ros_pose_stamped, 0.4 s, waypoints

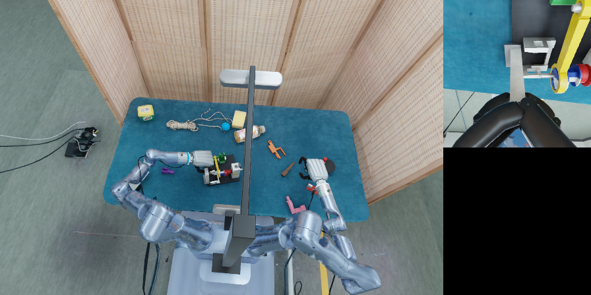R 355 -320 196, 21 70 -68, 92 9 37, 40, tips -33 97 115, -52 127 136, -52 87 95, -55 85 65, -70 83 53. L 340 130 101, -48 -17 -86, 28 -96 3, 17, tips 19 101 111, 44 112 136, 38 76 82, 48 74 63, 62 70 51. Camera -155 32 1297, 47 2 -88, 8 -100 2
right_pose: {position: {x: 0.3553, y: -0.3201, z: 0.1961}, orientation: {x: -0.566, y: -0.722, z: -0.370, w: 0.145}}
right_gripper: {position: 0.0397}
right_thumb: {thumb_x: -0.0331, thumb_y: 0.0967, thumb_z: 0.1152}
right_index: {index_x: -0.0521, index_y: 0.1267, index_z: 0.1356}
right_middle: {middle_x: -0.0525, middle_y: 0.0869, middle_z: 0.0950}
right_ring: {ring_x: -0.0551, ring_y: 0.0847, ring_z: 0.0648}
right_little: {little_x: -0.0704, little_y: 0.0828, little_z: 0.0531}
left_pose: {position: {x: 0.3400, y: 0.1304, z: 0.1007}, orientation: {x: 0.956, y: 0.135, z: -0.256, w: 0.051}}
left_gripper: {position: 0.0173}
left_thumb: {thumb_x: 0.0193, thumb_y: 0.1014, thumb_z: 0.1112}
left_index: {index_x: 0.0436, index_y: 0.1124, index_z: 0.1357}
left_middle: {middle_x: 0.0382, middle_y: 0.0760, middle_z: 0.0824}
left_ring: {ring_x: 0.0483, ring_y: 0.0745, ring_z: 0.0633}
left_little: {little_x: 0.0624, little_y: 0.0700, little_z: 0.0512}

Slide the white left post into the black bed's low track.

right_pose: {position: {x: 0.3554, y: -0.3201, z: 0.1963}, orientation: {x: -0.565, y: -0.722, z: -0.370, w: 0.145}}
right_gripper: {position: 0.0439}
right_thumb: {thumb_x: -0.0327, thumb_y: 0.0970, thumb_z: 0.1145}
right_index: {index_x: -0.0520, index_y: 0.1259, index_z: 0.1354}
left_pose: {position: {x: 0.3415, y: 0.1252, z: 0.1019}, orientation: {x: 0.955, y: 0.137, z: -0.257, w: 0.056}}
left_gripper: {position: 0.0000}
left_thumb: {thumb_x: 0.0194, thumb_y: 0.1013, thumb_z: 0.1114}
left_little: {little_x: 0.0623, little_y: 0.0700, little_z: 0.0511}
